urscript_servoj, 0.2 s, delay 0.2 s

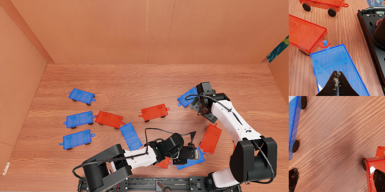R joints 8 96 71 -54 14 46, 345 -247 110, 20 -21 -96, -64 -77 3, 97. L joints -63 98 40 19 26 21, 124 -157 85, -7 -83 -55, -100 9 0, 0. Camera 17 54 890, 48 2 -88, 1 -100 -2
servoj([0.1452, 1.6840, 1.2356, -0.9410, 0.2413, 0.8085]) # right
rq_move(2) # right
servoj([-1.1058, 1.7025, 0.6948, 0.3258, 0.4500, 0.3583]) # left
rq_move(255) # left

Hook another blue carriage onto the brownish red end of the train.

servoj([0.1065, 2.0427, 1.7554, -1.2007, 0.0725, 0.9033]) # right
rq_move(1) # right
servoj([-1.1012, 1.6944, 0.6981, 0.3268, 0.4755, 0.3621]) # left
